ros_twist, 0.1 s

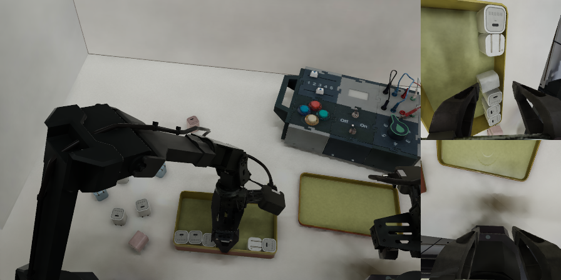R 106 -297 143, 0 0 -100, 1 -100 0, 52. L 169 16 49, -39 4 -92, -91 10 39, 53. Camera -110 44 820, 57 0 -82, 0 -100 0

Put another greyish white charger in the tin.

right_twist: {linear: {x: 0.000, y: 0.000, z: 0.000}, angular: {x: 0.00, y: 0.00, z: 0.00}}
right_gripper: {position: 0.052}
left_twist: {linear: {x: 0.002, y: 0.016, z: -0.001}, angular: {x: 0.00, y: 0.00, z: 0.00}}
left_gripper: {position: 0.057}
